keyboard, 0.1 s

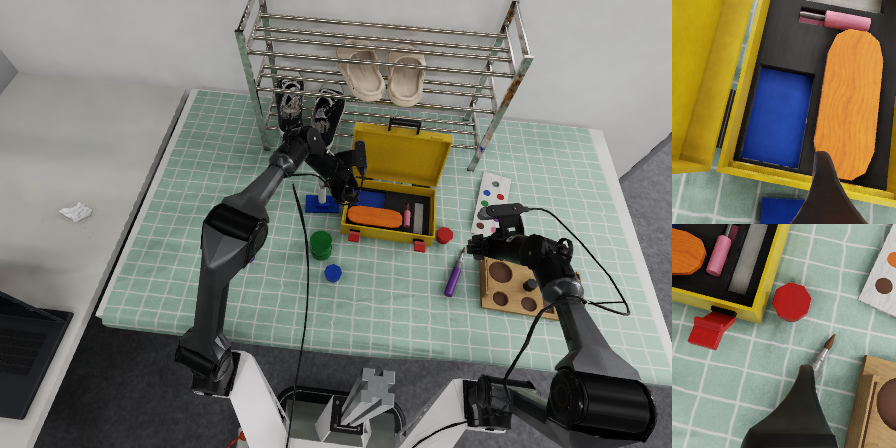R 363 763 397, -6 85 53, 99 -1 13, 56. L 64 791 555, 53 85 1, 1 1 -100, 42. Camera 910, 2 87 50, 100 -3 0

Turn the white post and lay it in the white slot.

L> a11 f1 w3 q2 x2
